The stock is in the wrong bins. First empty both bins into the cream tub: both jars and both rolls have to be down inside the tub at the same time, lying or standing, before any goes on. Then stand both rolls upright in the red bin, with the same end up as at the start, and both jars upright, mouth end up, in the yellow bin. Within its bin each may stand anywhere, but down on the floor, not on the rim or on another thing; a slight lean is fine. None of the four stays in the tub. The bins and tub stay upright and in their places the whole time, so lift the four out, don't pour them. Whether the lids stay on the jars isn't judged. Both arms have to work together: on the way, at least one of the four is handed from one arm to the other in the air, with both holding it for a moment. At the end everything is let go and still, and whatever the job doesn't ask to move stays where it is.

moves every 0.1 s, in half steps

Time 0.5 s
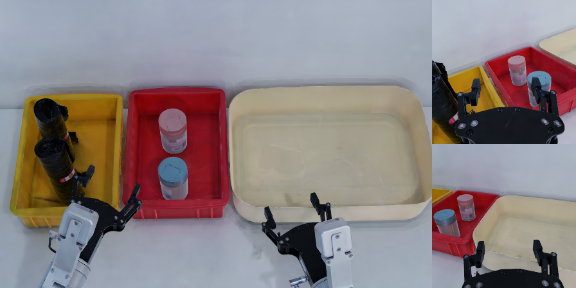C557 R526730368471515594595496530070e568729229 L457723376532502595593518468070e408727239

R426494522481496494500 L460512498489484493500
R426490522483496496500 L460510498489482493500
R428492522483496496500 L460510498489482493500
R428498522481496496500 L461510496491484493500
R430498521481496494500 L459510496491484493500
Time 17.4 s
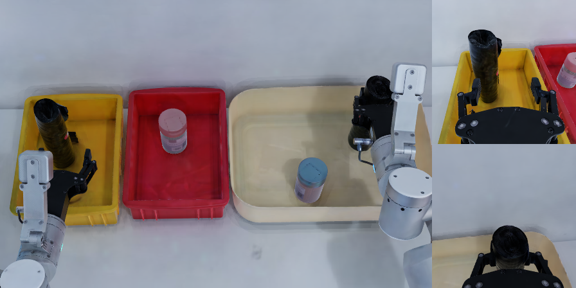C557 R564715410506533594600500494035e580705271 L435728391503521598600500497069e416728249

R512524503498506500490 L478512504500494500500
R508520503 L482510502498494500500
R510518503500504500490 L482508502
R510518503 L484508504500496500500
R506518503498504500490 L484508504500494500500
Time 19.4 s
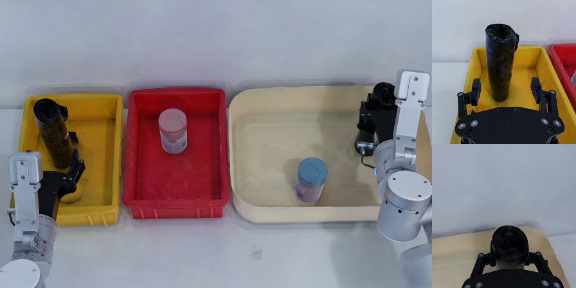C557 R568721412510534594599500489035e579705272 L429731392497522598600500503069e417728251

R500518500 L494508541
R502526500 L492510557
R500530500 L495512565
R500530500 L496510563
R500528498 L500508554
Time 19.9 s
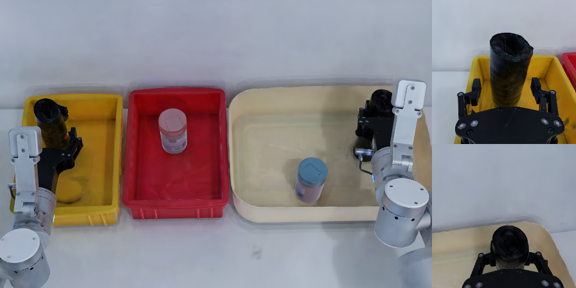C557 R568726412510533594599500489035e578706271 L427734406497522598600500503069e419723261

R500516498500502500536 L503504530500500500460
R500516498498502500536 L503500512500500500460
R500514498498500500531 L506500501500500500460
R500506498498500500512 L506502499500500502460
R500504498 L506502499500500502460
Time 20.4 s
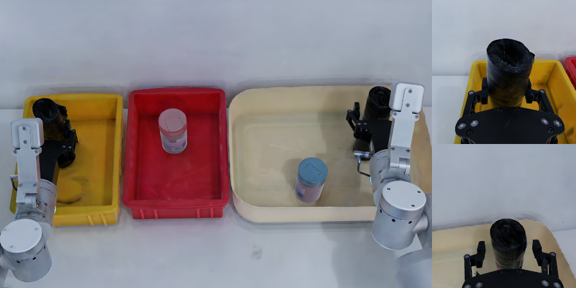C557 R568727412510534594599500489069e578707271 L426734409497522598600500503046e420722264

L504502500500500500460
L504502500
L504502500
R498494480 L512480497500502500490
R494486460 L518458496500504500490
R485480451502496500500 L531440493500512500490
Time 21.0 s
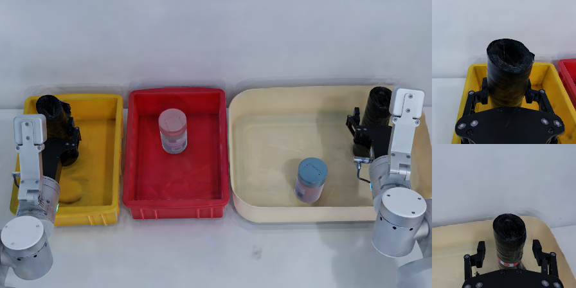C557 R567725407510534593599500489069e580708268 L429730408499523597600500501046e419722264

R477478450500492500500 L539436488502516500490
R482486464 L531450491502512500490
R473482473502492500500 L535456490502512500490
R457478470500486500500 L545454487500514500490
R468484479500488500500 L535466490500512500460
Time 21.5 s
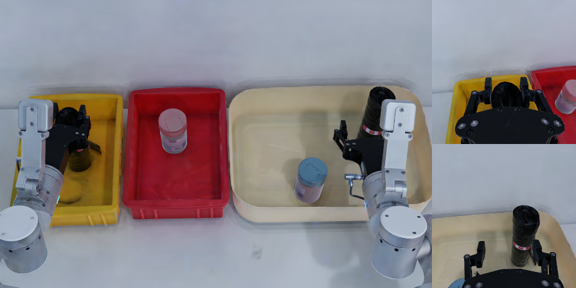C557 R559721398502534594600500497069e584710262 L438717405510521597599500490030e417721264

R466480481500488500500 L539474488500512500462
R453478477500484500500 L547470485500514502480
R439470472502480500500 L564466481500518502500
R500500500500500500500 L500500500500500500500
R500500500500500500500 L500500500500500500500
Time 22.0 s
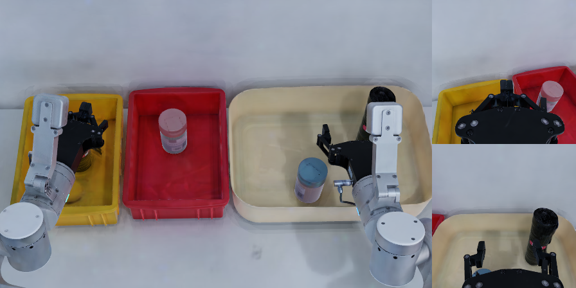C557 R552717395494534594600500506069e586710260 L446712403518522596598500482000e416721265

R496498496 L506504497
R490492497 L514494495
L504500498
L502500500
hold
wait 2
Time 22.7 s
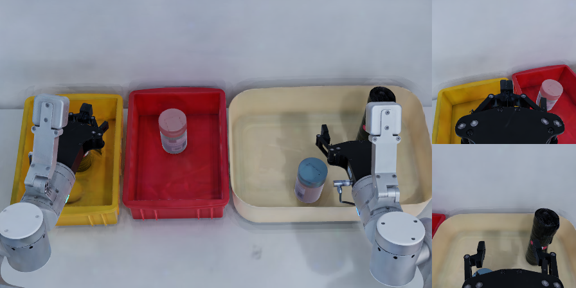C557 R551717394493534594600500507069e586710260 L446712403518522596598500481000e416721265

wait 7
L488500481502504504540
L476500464503508506540
L461508450505508510540
L456510444505510512540
L458530446505512514530
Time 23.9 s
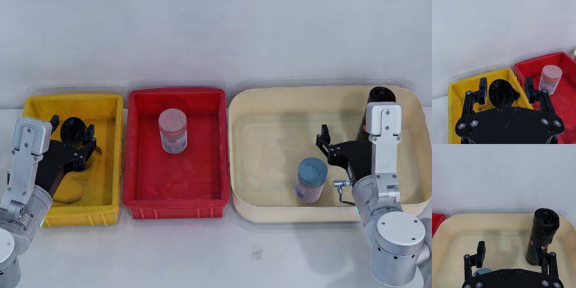C557 R551717395493534594600500507069e586710260 L440713393525520595596508473058e406721256

L461542454507512513518
L475538472503508510506
L482538486501506508500
L489534491503506506500
L489544489501504506500
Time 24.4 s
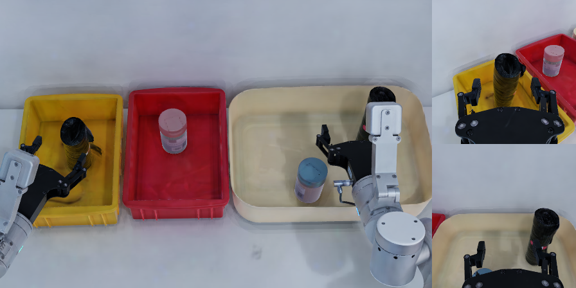C557 R551717395493534594600500507069e586710260 L435721388531518593593516466069e399721248

L493534491501504506500
L493528495502504504500
L494524497502504504500
L496524496
L498518496500502504500
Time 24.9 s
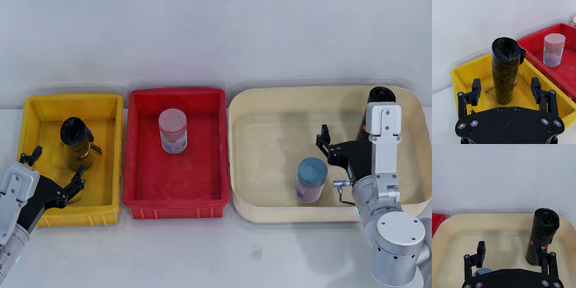C557 R551717395493534594600500507069e586710260 L434727387533518593591519464069e398720247

L498518496
L498518498500502502500
L498516498
L498508498
hold
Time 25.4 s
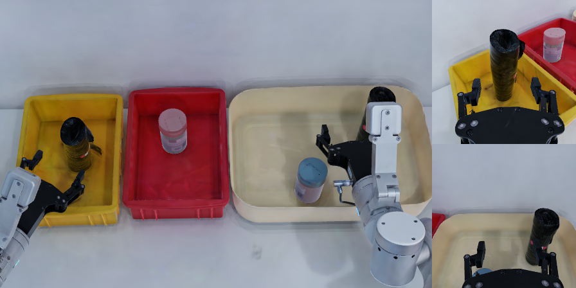C557 R551717395493534594600500507069e586710260 L434730387534518592591520463069e398720247

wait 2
L506506517
L512510537502500502500
L520512554
L523512562504502498500
L522508556
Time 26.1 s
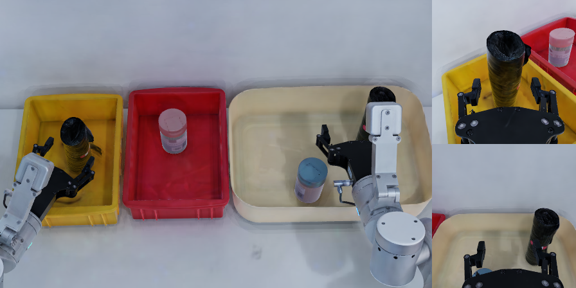C557 R551717395493534594600500507069e586710260 L436733395534517592590521463069e403720255

L519504550
L513498529500500500460
L507496511500500500460
L502498502500500500460
L502500502500500500460
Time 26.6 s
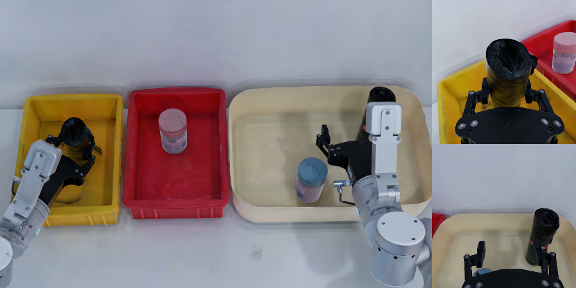C557 R551717395493534594600500507069e586710260 L439734402534517592590521463045e406719261

L502500502500500500460
L502500500500500500460
L504478500496500496490
L504454500491500495490
L506440497487500489490
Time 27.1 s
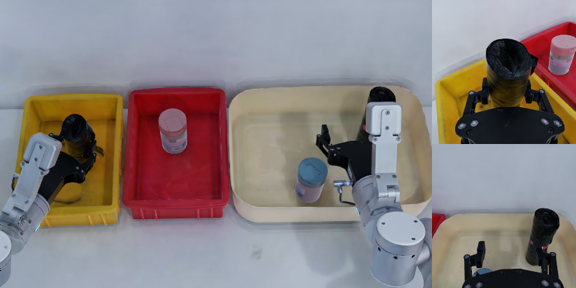C557 R551717395493534594600500507069e586710260 L439731401535522591591516461045e406718261

L506434499484500486490
L504456500491500491490
L498474502
L498492502
L498494502
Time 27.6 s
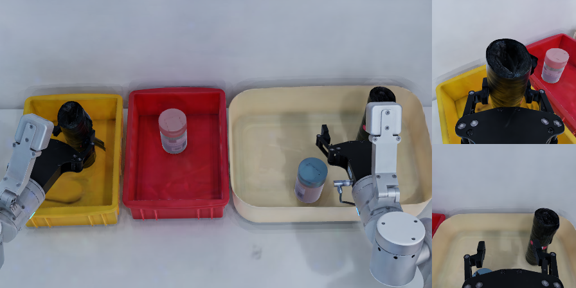C557 R551717395493534594600500507069e586710260 L440724401536525590591509461045e405717262

L498494502
L498496500
L498496500
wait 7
R483488492500494500500 L518474496498502498490
R466476483500488500500 L535450492498506498490
R460470482500486500500 L542434494500508498490
R458468482500486500500 L547440491500508498490
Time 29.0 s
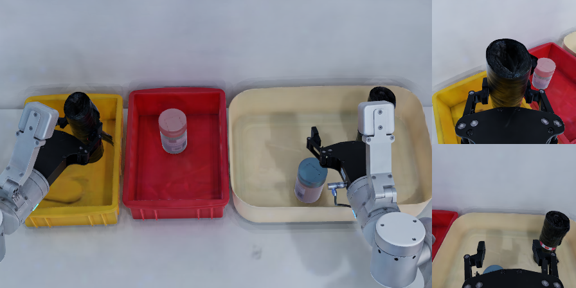C557 R545713392487535593599500514069e587709260 L446716400539527588590507458045e405716264

R456466480502486500500 L555448488500508498490
R451464477502484500500 L565456487500508498490
R449466477500482500500 L571464487498508498490
R449466477500482500500 L575476484498510498490
R449466477502484500500 L577482484498510498490
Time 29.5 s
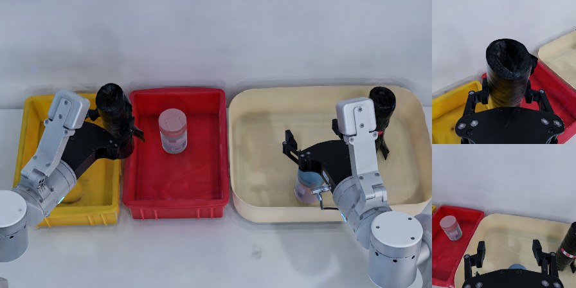C557 R533706386474534590596500528069e589707261 L461708396545528585588505452045e409716267

R447470475502484500500 L577494482498508498490
R445472476500482500500 L579496482498508498490
R447474475500482500500 L579500482498508498490
R447474475502484500500 L577502482498508498490
R445478474502484500500 L577502482498508498490
